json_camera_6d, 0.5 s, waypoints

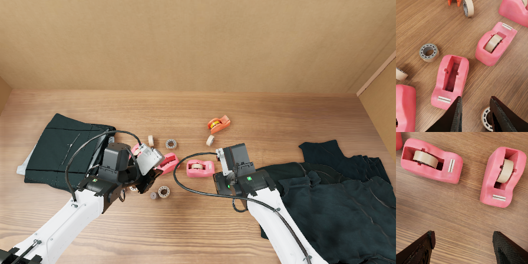R 92 151 789, -13 13 98, 96 -24 16, 57. L -133 122 807, 55 -5 84, 66 65 -39, 28. Camera 889, 2 -49 -87
{"right": {"position": [0.092, 0.151, 0.789], "rotation": [-0.257, -0.962, 0.088, 0.957, -0.241, 0.162], "gripper": 0.057}, "left": {"position": [-0.133, 0.122, 0.807], "rotation": [0.521, -0.762, -0.386, 0.655, 0.646, -0.391], "gripper": 0.028}}

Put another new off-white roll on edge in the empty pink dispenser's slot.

{"right": {"position": [0.092, 0.151, 0.789], "rotation": [-0.257, -0.962, 0.090, 0.957, -0.241, 0.162], "gripper": 0.058}, "left": {"position": [-0.183, 0.007, 0.886], "rotation": [-0.070, -0.995, 0.070, 0.998, -0.070, 0.002], "gripper": 0.028}}
